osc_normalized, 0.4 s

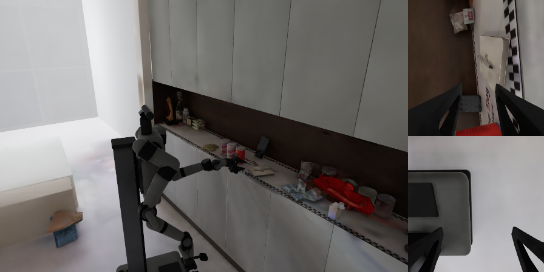R 180 -271 -429, 8 0 -100, 0 -100 0, 89. L 640 -16 68, 95 -18 -25, -25 4 -97, 43. Base. Camera -159 -1401 849, 33 88 -34, 94 -35 0

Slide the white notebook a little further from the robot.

[0.000, 0.000, 0.000, 0.000, 0.000, 0.000, -0.99, -0.089, 0.030, 0.093, 0.010, 0.016, 0.015, -0.99, 0.000, 0.000, 0.000]
